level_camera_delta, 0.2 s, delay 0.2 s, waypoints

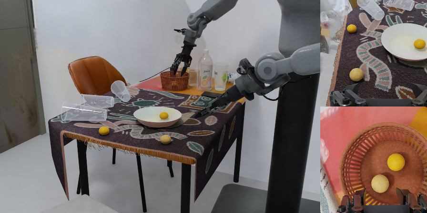R 102 413 1823, -31 95 4, 80 24 55, 53. L 144 381 1080, -68 61 40, 51 0 86, 89. Camera 493, 0 31 95, 100 0 0

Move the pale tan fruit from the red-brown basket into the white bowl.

R491534500500500499499
